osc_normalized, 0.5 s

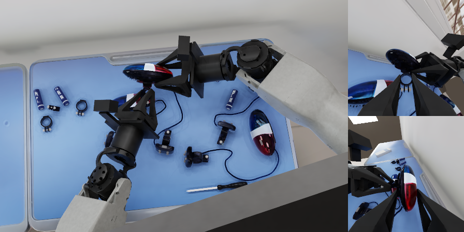R 514 -52 87, 30 88 -38, 93 -37 -10, 44. L 481 -9 84, 79 -59 -15, -42 -71 57, 25. Camera 150 37 964, 29 -9 -95, -31 -95 0

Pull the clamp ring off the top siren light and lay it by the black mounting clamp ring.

[0.005, -0.004, -0.008, -0.001, -0.002, -0.007, 1.00, -0.079, 0.015, 0.096, 0.000, 0.000, 0.000, 1.00]
